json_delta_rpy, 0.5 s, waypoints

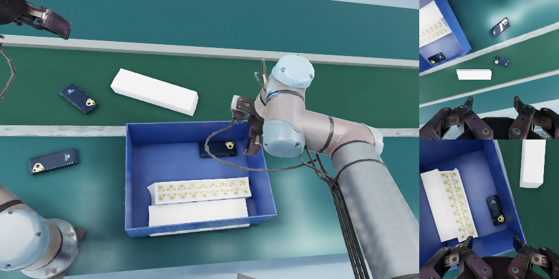R 425 -130 174, 0 0 -100, 100 9 0, 87. L 375 366 430, 51 0 -86, -1 100 0, 87. Camera 22 -3 862, 47 -2 -88, 26 -95 16

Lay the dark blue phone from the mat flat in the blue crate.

{"right": {"position": {"x": 87.6, "y": -146.0, "z": 113.5}, "rotation": {"roll": 0.0, "pitch": -0.1, "yaw": -17.5}}}
